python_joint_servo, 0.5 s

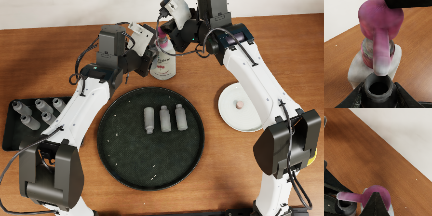R joints 18 116 110 -30 -29 -19, 512 -1 272, 53 67 -51, 79 -62 0, 0. L joints -16 106 82 -12 23 13, 484 38 204, 60 -58 -55, -67 -74 5, 30. Camera 24 20 891, 37 0 -93, -5 -100 -2
right.servo_j([0.314, 2.033, 1.919, -0.529, -0.499, -0.340])
right.gripper.move(0.000)
left.servo_j([-0.286, 1.851, 1.425, -0.218, 0.394, 0.220])
left.gripper.move(0.030)

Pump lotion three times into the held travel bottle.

right.servo_j([0.313, 2.065, 1.812, -0.448, -0.485, -0.340])
left.gripper.move(0.000)
